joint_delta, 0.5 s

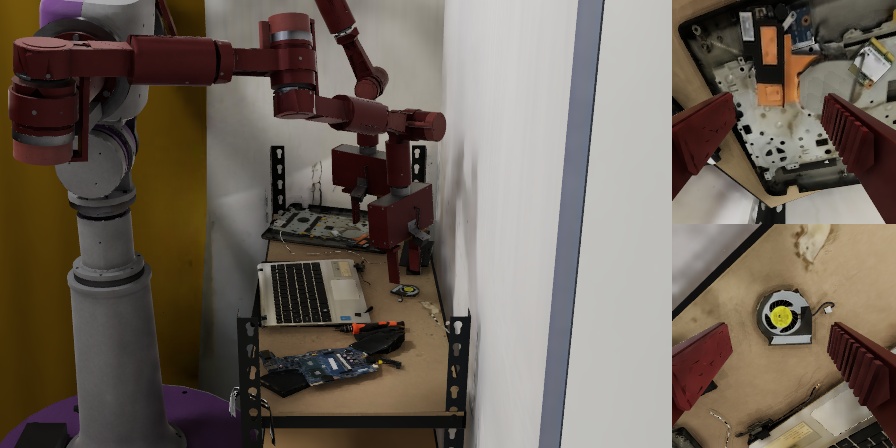R joints -1 112 -27 -32 102 72 91, 556 15 45, 7 -5 -100, -60 -80 0, 65. L joints 157 -87 -96 -82 18 -25 -71, 495 274 49, 3 2 -100, -83 56 -1, 58. Camera 416 -1781 866, 0 93 -37, 100 0 0

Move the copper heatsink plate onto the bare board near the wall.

R462494520506453487482499 L537486505531495499491499
